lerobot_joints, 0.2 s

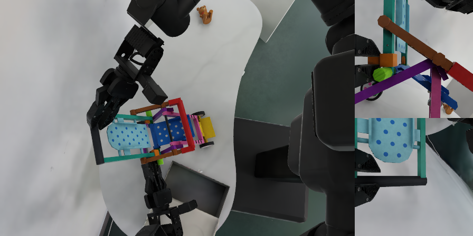R joints -113 -36 121 -97 -31 -2 10, 571 76 357, 41 76 -50, 52 26 82, 21. L joints 92 139 25 -76 0 -47 63, 433 126 159, 46 -89 0, -52 -27 -81, 15. Camera 329 160 963, 5 -23 -97, -98 -21 0
{"right_j1.pos": -113.3, "right_j2.pos": -36.0, "right_j3.pos": 120.8, "right_j4.pos": -97.4, "right_j5.pos": -30.9, "right_j6.pos": -2.4, "right_j7.pos": 10.4, "right_grip.pos": 19, "left_j1.pos": 92.1, "left_j2.pos": 139.4, "left_j3.pos": 25.5, "left_j4.pos": -75.8, "left_j5.pos": 0.5, "left_j6.pos": -47.0, "left_j7.pos": 63.1, "left_grip.pos": 13}

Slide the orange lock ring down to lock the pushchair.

{"right_j1.pos": -113.3, "right_j2.pos": -36.0, "right_j3.pos": 120.8, "right_j4.pos": -97.3, "right_j5.pos": -30.9, "right_j6.pos": -2.5, "right_j7.pos": 10.5, "right_grip.pos": 33, "left_j1.pos": 92.1, "left_j2.pos": 139.3, "left_j3.pos": 25.5, "left_j4.pos": -76.0, "left_j5.pos": 0.3, "left_j6.pos": -46.9, "left_j7.pos": 63.1, "left_grip.pos": 27}
